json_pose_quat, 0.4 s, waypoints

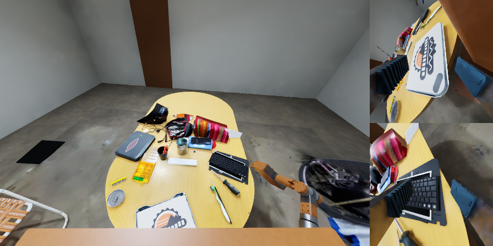R 501 -465 85, 72 10 -69, -42 -73 -54, 58. L 77 132 94, 69 -56 -46, -66 -25 -71, 70. Base. Camera 55 -1 820, 78 -1 -63, 0 -100 1
{"right": {"position": [0.501, -0.465, 0.085], "rotation": [0.185, -0.863, 0.316, -0.349], "gripper": 0.058}, "left": {"position": [0.077, 0.132, 0.094], "rotation": [0.063, -0.596, 0.611, -0.517], "gripper": 0.070}, "base": [0.000, 0.000, 0.000]}

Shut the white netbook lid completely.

{"done": true}
